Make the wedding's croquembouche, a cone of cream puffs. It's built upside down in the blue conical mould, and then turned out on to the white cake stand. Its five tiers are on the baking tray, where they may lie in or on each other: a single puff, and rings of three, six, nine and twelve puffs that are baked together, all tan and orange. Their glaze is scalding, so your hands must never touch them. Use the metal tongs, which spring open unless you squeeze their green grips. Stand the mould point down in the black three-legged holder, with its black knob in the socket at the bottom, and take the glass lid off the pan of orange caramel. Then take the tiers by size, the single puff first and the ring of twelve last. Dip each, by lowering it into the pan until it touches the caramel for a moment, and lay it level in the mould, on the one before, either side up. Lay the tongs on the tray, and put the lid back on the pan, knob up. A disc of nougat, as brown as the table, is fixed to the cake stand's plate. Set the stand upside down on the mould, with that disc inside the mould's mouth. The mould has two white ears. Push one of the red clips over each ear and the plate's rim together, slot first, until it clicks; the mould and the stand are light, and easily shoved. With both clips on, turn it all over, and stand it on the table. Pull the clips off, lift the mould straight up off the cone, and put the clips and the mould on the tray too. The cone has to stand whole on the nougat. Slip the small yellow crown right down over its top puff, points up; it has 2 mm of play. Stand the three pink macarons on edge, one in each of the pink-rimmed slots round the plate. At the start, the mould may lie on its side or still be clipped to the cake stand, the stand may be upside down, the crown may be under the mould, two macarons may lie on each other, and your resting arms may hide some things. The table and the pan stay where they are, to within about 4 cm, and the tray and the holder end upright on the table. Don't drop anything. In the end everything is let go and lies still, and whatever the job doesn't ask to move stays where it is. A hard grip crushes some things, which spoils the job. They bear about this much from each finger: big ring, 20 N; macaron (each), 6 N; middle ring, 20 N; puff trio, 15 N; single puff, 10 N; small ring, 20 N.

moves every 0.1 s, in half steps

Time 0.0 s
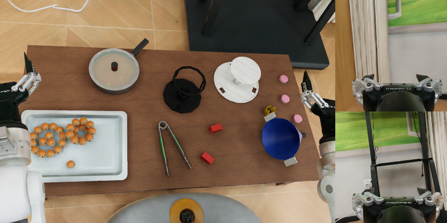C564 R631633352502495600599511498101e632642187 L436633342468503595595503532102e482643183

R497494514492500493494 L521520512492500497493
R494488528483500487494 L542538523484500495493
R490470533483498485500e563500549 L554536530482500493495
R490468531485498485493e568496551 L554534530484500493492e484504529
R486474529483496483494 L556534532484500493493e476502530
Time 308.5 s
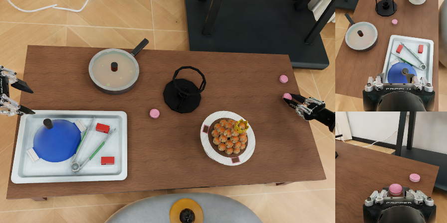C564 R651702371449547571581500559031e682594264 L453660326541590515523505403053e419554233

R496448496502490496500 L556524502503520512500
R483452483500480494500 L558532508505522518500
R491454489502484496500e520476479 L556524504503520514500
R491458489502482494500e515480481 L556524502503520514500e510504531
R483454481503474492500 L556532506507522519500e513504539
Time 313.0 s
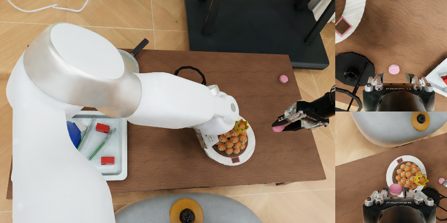C564 R605658317478598502404478519031e690569260 L533698342475590536417500444053e483577296

R465532455523474488500 Le475538486
R463536451523476488500 L500504494
R463540451525476488500
R460542447525476490500 L498496506
R460546445525478490500 L498498504e483524489
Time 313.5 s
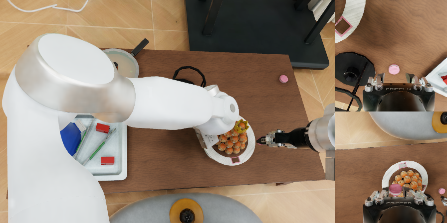C564 R598667310488596525401489495031e689573261 L533698342475590536418500443053e480581295

R460550443525478490500 Le483528489
R462550443523480492500 L500504494
R475536454512488495500
R481534464508490497500
R483532481512492495500
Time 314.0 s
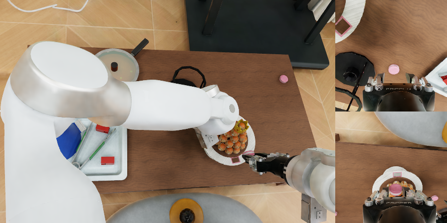C564 R591676303489590542402497481031e685580267 L533698342475590536418500443053e479584294

R484534475510492495500 Le489518491
R487524481504494496500 Le489518491
R495520492 L500502496
R495516508500500500500
R499516510
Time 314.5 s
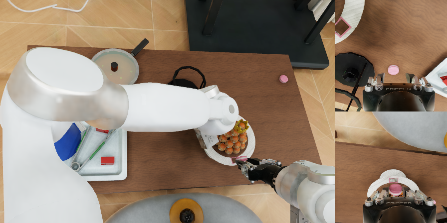C564 R588680301489588545402499478031e681585270 L533699341475590536418500443053e478586293

R499514510502498498500
R499514510
R497516508
R499514508 Le492514493
R500508506 Le492512493
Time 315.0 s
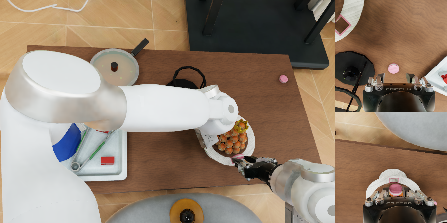C564 R588683303489588546403500477031e680586271 L532698342475590536418500443053e477587292

R502504502 L502504498
hold
hold
hold
hold
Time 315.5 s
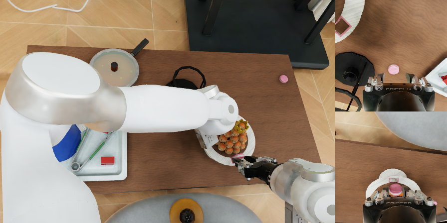C564 R588683303489588546403500477031e680586271 L533699342475590536418500443053e477588292

hold
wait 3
R502508498
R504512496
R506514496
R506510498
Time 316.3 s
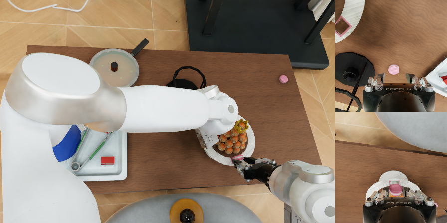C564 R588686303489588546403500477031e680587271 L533699342475590536418500443053e477588292

R504510500
R504512500
R502514500
R500508500
hold
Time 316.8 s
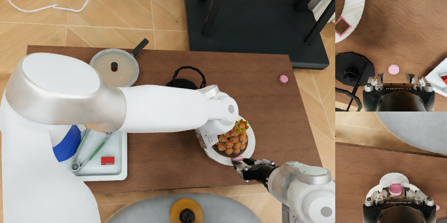C564 R589688303490588546403500477031e680588271 L533699342475590536418500443053e477588292

hold
hold
R500500500500502500513
R500500500500500500513
R500500500500500500509
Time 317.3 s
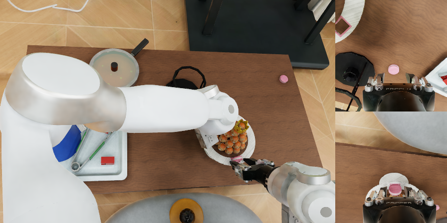C564 R589688302490588546403500477042e680588271 L533699342475590536418500443053e477588292

hold
hold
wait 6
R507478480
R513456461
R521430487502506500508
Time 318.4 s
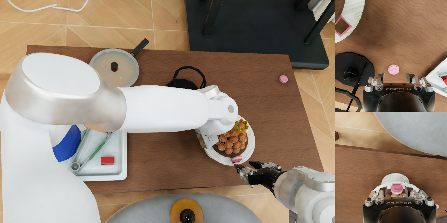C564 R591682299491588546402501479044e682585268 L533699342475590536418500443053e477588292

R530416524506512500508
R538418561512514501506
R543432571510514501500
R545454571510512499500
R543472569510510499500
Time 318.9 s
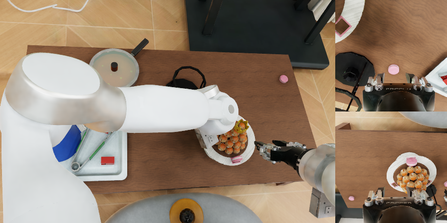C564 R601667313497585553401502490051e688576261 L533699342475590536418500443053e477588292

R542484561506510500500
R544490561506512500500
R546494563508510499500
R546496563506510498500
R531496542504508498500
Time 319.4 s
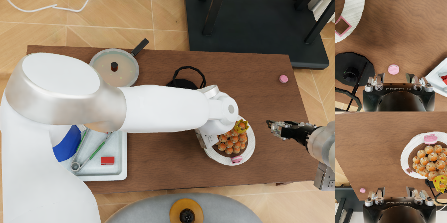C564 R612665327502582557400503499051e690574257 L533699342475590536418500443053e477588292

R531496542504506498500e503506490
R536500551504508500500e503508490
R548500562506512498500
R531500540504506498500
R527500542504506500500
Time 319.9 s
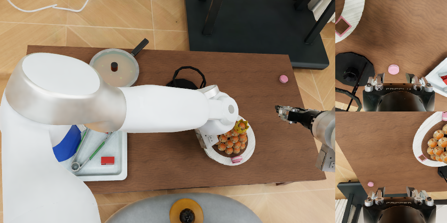C564 R620665339506580560400504506051e691574256 L533699342475590536418500443053e477588292

R534500553506508500500
R544498563506510498500
R527498542504506498500
R527498544504506500500
R532500552504508500500
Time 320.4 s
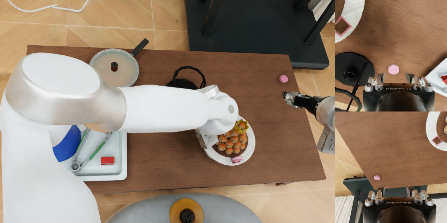C564 R629665351511577563401504513051e690574258 L533699342475590536418500443053e477588292

R542498563506510498500
R525498542504506500500
R527502542504506500500
R532506552506508500500
R540508559506510498500
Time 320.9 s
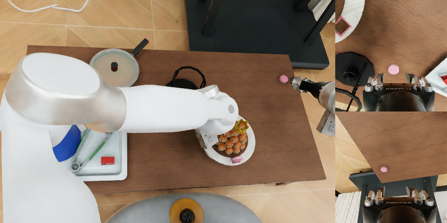C564 R638666364516574565402503520051e688576261 L533699342475590536418500443053e477588292

R538520557506510498500e487526519
R536532555506510498500e484532521
R529536542504510500500
R523542536506510500500
R521552536506510498500
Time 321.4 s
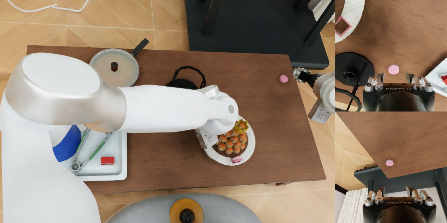C564 R646673377523570568405502530051e684582266 L533699342475590536418500443053e477588292

R520558528504508498500
R516562523504508498500
R517570519504510498500
R511572517502508500500
R507552511
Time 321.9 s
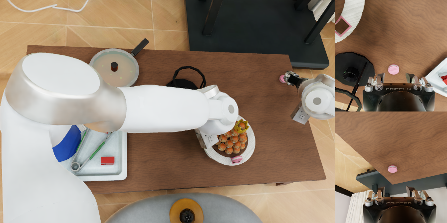C564 R650688382528567569407501537051e678590272 L533699342475590536418500443053e477588292

R507542509502504498500
R505538508504506498500
R502540506
R502532506500502500500
R504524504
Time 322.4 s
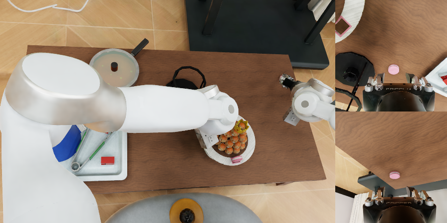C564 R652696385531565569409501541051e674595275 L533699342475590536418500443053e477588292

R500522504500502500500e490520499
R500518504e490520499
R498518502502502500500
R500516504
R498516504
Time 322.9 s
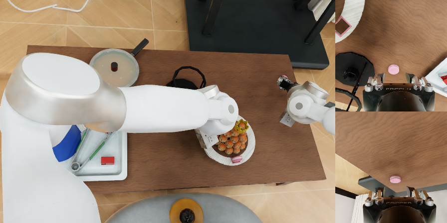C564 R653700386533564569409501542051e672599275 L533699342475590536418500443053e477588292

R498510504500502500500
R496504502
R494502500
hold
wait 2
L495514508
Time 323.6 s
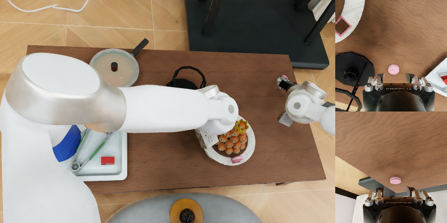C564 R653701386534564569410501543051e671599276 L532699342475590536418500443053e477588292

L493526516
L493530516
L495524510
L495520508
L498518506e497522492
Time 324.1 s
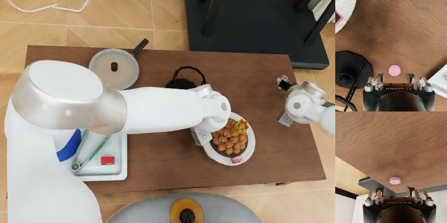C564 R653701386533564569410501543051e671599276 L531705345475590536418500443053e478591291

L498516506e497522490
L498516500
L498514506
L498514506
L500510504
